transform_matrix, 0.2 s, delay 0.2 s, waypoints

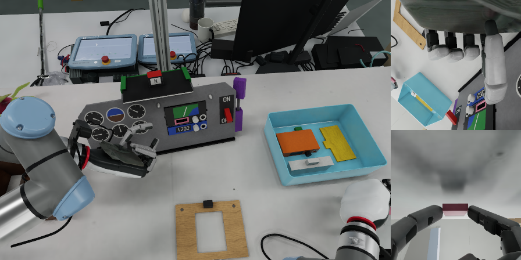R 385 -599 42, -3 -76 -64, 100 -4 0, 33, tips -7 80 237, -4 135 227, -24 81 150, -42 83 144, -64 89 139. L 617 57 138, 74 -65 -14, -39 -26 -88, 38, tips 5 83 232, 1 144 224, 19 91 151, 38 92 152, 53 88 141. Camera 216 -44 794, 53 -4 -85, -6 -100 1
right matrix: 0.028 0.999 -0.030 0.385 0.644 -0.041 -0.764 -0.599 -0.765 0.002 -0.644 0.042; gripper: 0.033; thumb: -0.007 0.080 0.237; index: -0.004 0.135 0.227; middle: -0.024 0.081 0.150; ring: -0.042 0.083 0.144; little: -0.064 0.089 0.139
left matrix: -0.539 -0.394 0.744 0.617 -0.710 -0.263 -0.654 0.057 0.454 -0.881 -0.138 0.138; gripper: 0.038; thumb: 0.005 0.083 0.232; index: 0.001 0.144 0.224; middle: 0.019 0.091 0.151; ring: 0.038 0.092 0.152; little: 0.053 0.088 0.141

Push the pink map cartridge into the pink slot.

right matrix: 0.028 0.999 -0.029 0.385 0.636 -0.041 -0.771 -0.601 -0.771 0.003 -0.636 0.058; gripper: 0.000
left matrix: -0.540 -0.391 0.745 0.619 -0.710 -0.264 -0.653 0.067 0.452 -0.882 -0.135 0.142; gripper: 0.045; thumb: 0.005 0.084 0.232; index: 0.002 0.143 0.224; middle: 0.018 0.091 0.151
